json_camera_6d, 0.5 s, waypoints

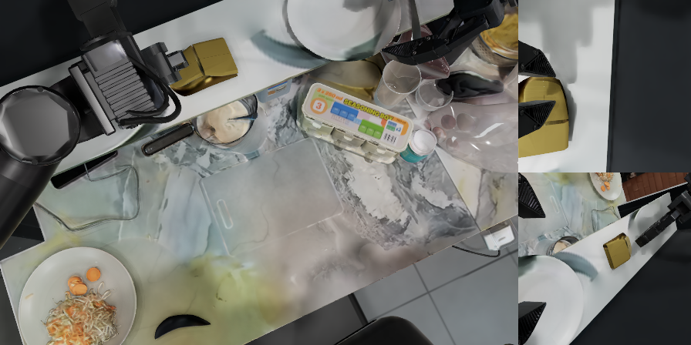R 183 -220 655, -77 10 64, 7 -97 24, 92. L -150 -171 707, 1 -29 96, 91 -39 -13, 28. Camera 1021, 0 -23 -97
{"right": {"position": [0.183, -0.220, 0.655], "rotation": [-0.640, -0.227, -0.734, 0.071, -0.969, 0.238], "gripper": 0.092}, "left": {"position": [-0.150, -0.171, 0.707], "rotation": [-0.412, -0.873, -0.263, 0.911, -0.391, -0.130], "gripper": 0.028}}

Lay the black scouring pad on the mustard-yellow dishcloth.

{"right": {"position": [0.183, -0.220, 0.655], "rotation": [-0.644, -0.216, -0.734, 0.064, -0.971, 0.230], "gripper": 0.092}, "left": {"position": [-0.148, -0.097, 0.660], "rotation": [-0.023, -0.912, -0.410, 0.979, 0.063, -0.194], "gripper": 0.041}}
